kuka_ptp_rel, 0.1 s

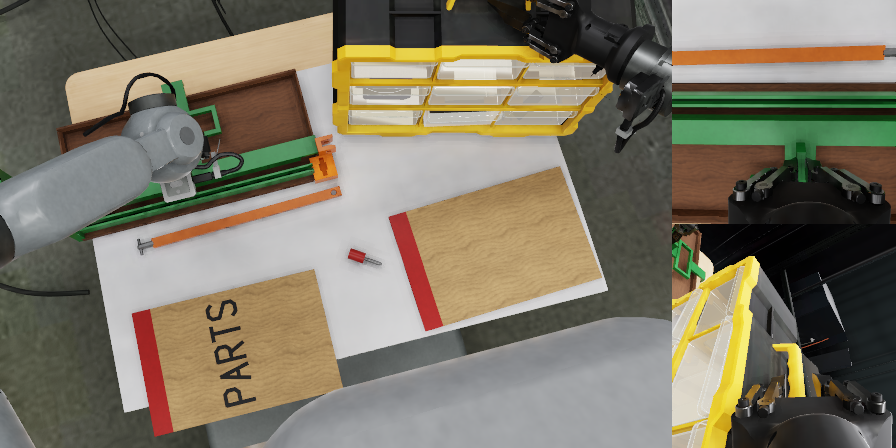R joints 64 16 -147 97 5 24 32, 534 -319 344, 77 56 -29, 42 -11 90, 33. L joints -11 -64 90 -73 44 -16 40, 526 141 54, 23 1 -97, -1 100 0, 10. Camera 120 1 1197, 20 -5 -98, -25 -97 0

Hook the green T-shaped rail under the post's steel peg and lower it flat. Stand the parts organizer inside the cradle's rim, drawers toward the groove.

R: PTP_REL {A1 -1.61, A2 0.95, A3 1.11, A4 -0.34, A5 0.67, A6 -0.25, A7 0.58}
R: GRIP(33.8)
L: PTP_REL {A1 -0.10, A2 -0.02, A3 -0.03, A4 0.07, A5 -0.04, A6 -0.17, A7 -0.03}
L: GRIP(0.0)
